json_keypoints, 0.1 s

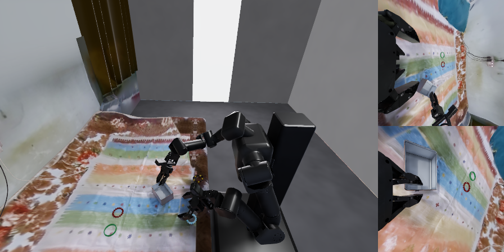R 568 -78 63, 44 37 -82, 65 -76 0, 3. L 382 230 244, 83 -11 -55, -13 -99 0, 82. Camera 283 825 1173, 5 -84 -54, -100 -6 0
{"right": {"points": [515.2, -122.6, 160.9, 560.8, -68.9, 63.1, 575.5, -86.3, 63.1]}, "left": {"points": [282.9, 243.4, 310.4, 375.5, 179.7, 244.2, 389.0, 281.2, 244.7]}}

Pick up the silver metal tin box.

{"right": {"points": [514.0, -121.8, 155.1, 560.2, -69.4, 57.1, 573.2, -84.6, 57.0]}}
